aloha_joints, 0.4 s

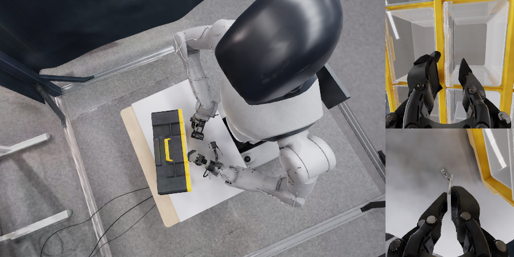R joints -54 -46 -4 -115 -64 37 62, 199 -113 67, 28 7 -96, 75 -65 17, 4. L joints 87 -62 -42 -76 169 49 4, 313 43 192, 62 -77 15, 17 -5 -98, 23. Camera 323 128 1244, -8 -19 -98, -90 43 -1
[1.523, -1.075, -0.730, -1.326, 2.945, 0.860, 0.067, 0.19, -0.944, -0.797, -0.065, -2.007, -1.111, 0.654, 1.082, 0.03]

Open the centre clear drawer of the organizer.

[1.518, -1.079, -0.731, -1.324, 2.943, 0.857, 0.065, 0.00, -0.826, -0.772, -0.064, -2.198, -1.151, 0.566, 1.352, 0.00]
